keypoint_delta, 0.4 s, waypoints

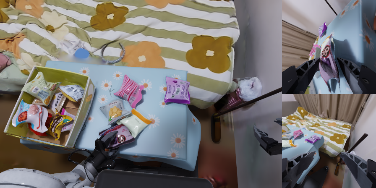R 427 655 131, -27 57 77, 94 0 33, 79. L -101 835 117, 54 42 73, 15 80 -58, 49. Camera 881, 0 94 35, 100 0 0

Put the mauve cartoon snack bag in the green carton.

L500500500498491507502509493
